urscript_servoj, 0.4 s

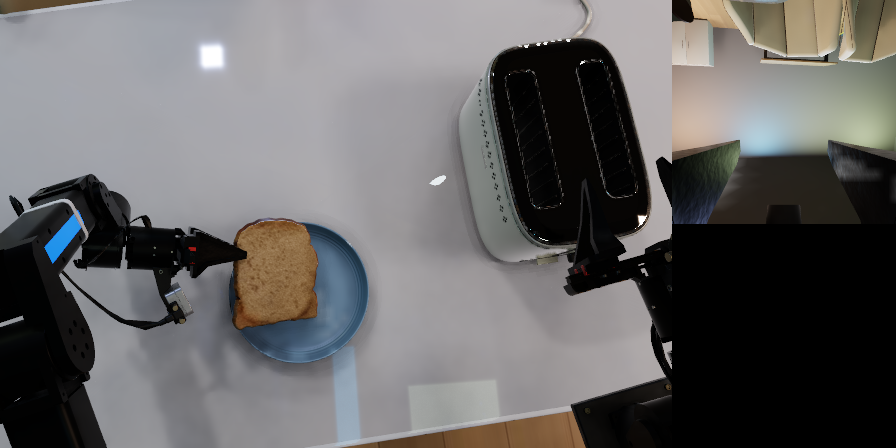R joints 0 10 5 0 0 0, 252 -278 364, 99 -6 -13, 6 100 -4, 70. L joints 1 165 107 -72 62 -121, 354 114 89, -32 -87 -38, -34 -26 90, 19. Camera 223 12 839, 16 -6 -99, -33 -94 0
servoj([-0.0014, 0.1704, 0.0959, 0.0000, 0.0019, -0.0026]) # right
rq_move(43) # right
servoj([0.0139, 2.8818, 1.8666, -1.2587, 1.0857, -2.1089]) # left
rq_move(196) # left

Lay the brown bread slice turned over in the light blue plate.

rq_move(42) # right
servoj([0.0123, 2.9383, 1.9064, -1.2703, 1.0910, -2.1311]) # left
rq_move(255) # left
